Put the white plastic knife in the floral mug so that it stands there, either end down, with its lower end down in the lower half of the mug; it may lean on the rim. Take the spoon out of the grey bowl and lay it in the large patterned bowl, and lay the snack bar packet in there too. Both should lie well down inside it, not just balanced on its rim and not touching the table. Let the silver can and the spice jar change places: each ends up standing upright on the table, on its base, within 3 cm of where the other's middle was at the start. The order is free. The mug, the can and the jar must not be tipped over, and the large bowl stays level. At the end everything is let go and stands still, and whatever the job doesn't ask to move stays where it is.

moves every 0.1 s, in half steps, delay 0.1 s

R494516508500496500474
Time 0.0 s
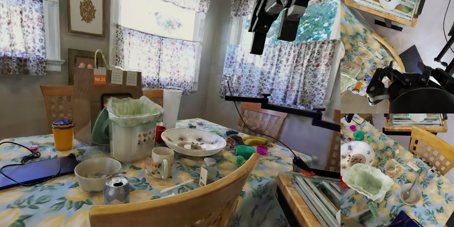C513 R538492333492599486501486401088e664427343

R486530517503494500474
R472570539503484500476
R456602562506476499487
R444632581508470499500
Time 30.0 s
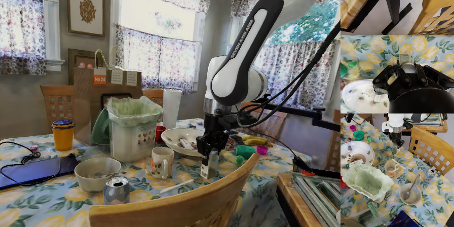C513 R538577407501600500424501435045e590423358

R391518425502428501490
R405522440501436498490
R419526454502444497490
R446544478502460497490
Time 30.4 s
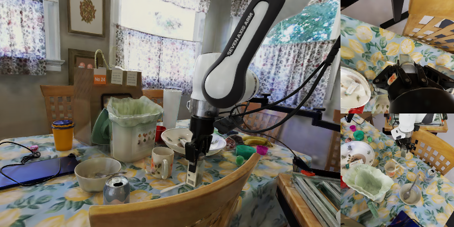C513 R524577395499600500447500415045e586424356

R465560496501474498490
R479564507501484498490
R484564513500490500490
R486554514500494500490
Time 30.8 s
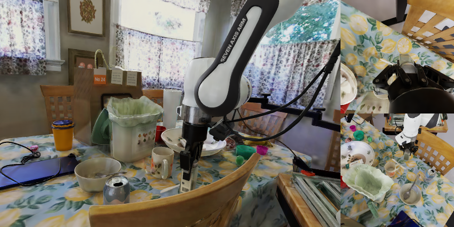C513 R522583392501600500456501410045e581427355

R484546513
R483534512
R483528509
R484522510
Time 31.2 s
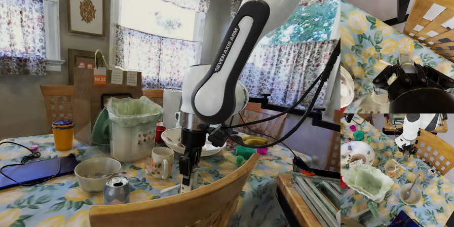C513 R522586393503600501456502410045e578429356

R485520509
R485520509
R487520507
R487520507
R487520507
R487520507
R487520507
R489518507
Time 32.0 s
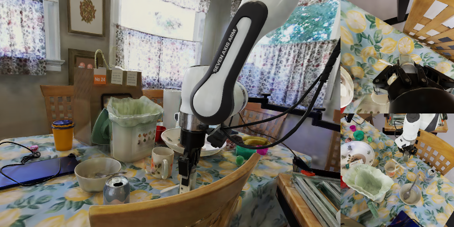C513 R521587393502600500457501410045e577430356

R492514507
R496508505
R496502502
hold
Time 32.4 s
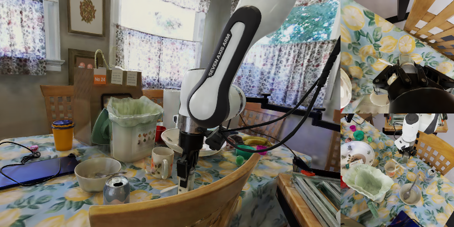C513 R520588394501600500457501410045e575431357

hold
hold
R500498500499498502524
R500498500500498500524
R501498498500500500524
